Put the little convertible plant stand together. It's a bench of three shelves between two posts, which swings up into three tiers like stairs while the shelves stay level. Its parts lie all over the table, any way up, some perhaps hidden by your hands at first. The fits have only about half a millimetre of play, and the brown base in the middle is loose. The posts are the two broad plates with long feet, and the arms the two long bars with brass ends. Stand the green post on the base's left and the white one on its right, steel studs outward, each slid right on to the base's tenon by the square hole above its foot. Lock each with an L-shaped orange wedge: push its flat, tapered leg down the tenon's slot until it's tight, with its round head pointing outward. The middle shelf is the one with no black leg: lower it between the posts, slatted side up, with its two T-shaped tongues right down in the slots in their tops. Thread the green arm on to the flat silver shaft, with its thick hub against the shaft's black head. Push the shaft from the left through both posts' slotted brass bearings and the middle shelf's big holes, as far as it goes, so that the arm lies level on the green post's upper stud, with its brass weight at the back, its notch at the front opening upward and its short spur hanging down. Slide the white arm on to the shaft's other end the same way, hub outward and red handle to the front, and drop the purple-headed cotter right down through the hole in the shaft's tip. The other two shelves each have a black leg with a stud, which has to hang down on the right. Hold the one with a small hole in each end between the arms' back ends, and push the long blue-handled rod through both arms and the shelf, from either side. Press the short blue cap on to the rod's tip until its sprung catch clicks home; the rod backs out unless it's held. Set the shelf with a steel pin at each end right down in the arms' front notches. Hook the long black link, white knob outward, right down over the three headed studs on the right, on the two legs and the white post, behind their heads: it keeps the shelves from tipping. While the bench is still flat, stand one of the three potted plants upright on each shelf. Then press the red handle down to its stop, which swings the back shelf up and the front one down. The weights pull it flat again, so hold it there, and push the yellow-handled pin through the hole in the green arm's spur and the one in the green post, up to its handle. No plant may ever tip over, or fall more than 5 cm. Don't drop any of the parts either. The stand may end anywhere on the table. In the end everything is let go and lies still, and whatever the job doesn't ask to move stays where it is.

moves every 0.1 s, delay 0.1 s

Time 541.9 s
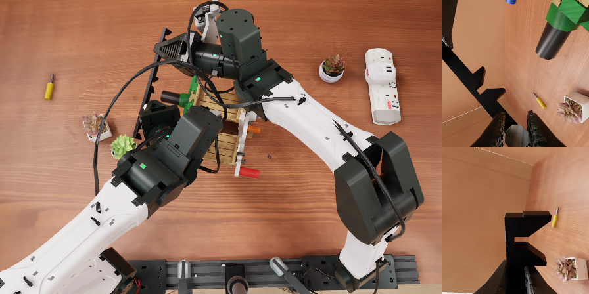C573 R464659348408523533530594518012 L464664322467551580503585447026

hold
hold
hold
L499498498501500499500
L499495498502499497500
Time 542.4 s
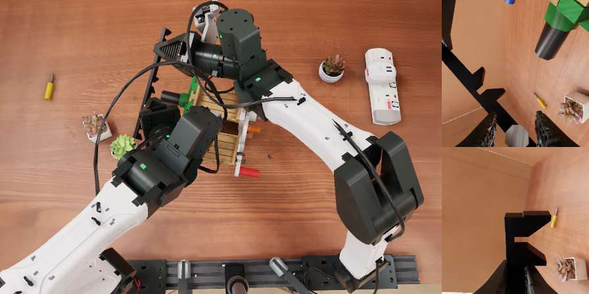C573 R464659348408523533530594518012 L464664322467551580502585447026

L503489489502499497500
L507484481502499497500
L509481481503498496500
R501499501 L511477487505498494500
R503498504 L511479492506498493500
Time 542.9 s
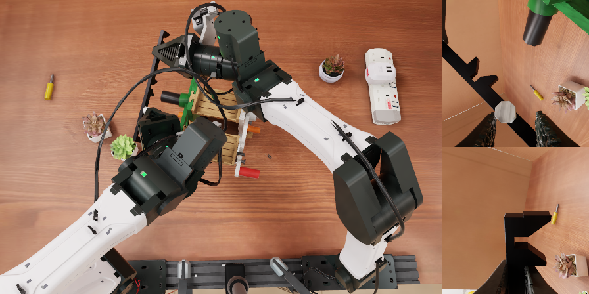C573 R464659347408524532530594518012 L464663315466553578500583444026

R502498503 L509479495506498493500
R502498502 L508479495506498494500
R502498501 L508480495506499495500
L507481497505499495500
L506485500504499496500
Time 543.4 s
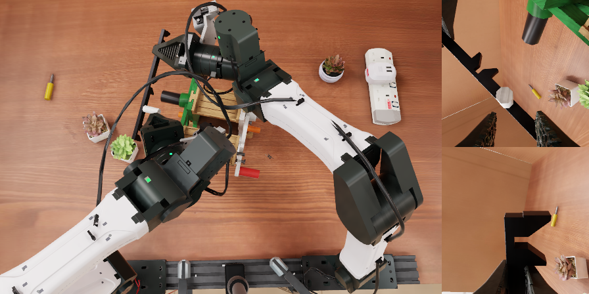C573 R464659348408524532530594518012 L465661312466553578501583444026

L507487502504499497500
L507489502503500498500
L506489502503500498500
L506489502503500498500
L506489502503500498500
L506489502503500498500
L506489502503500498500
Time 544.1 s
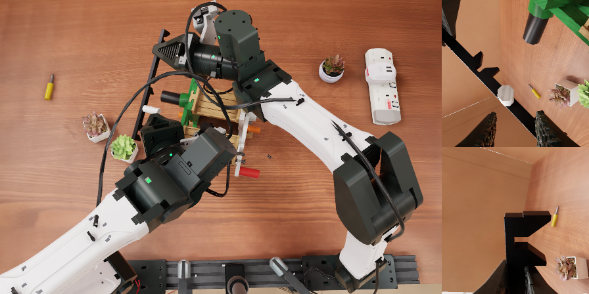C573 R464659348408524533530594518012 L466660312467552579502584445026

L505491502
L502495501
L501498501
hold
hold
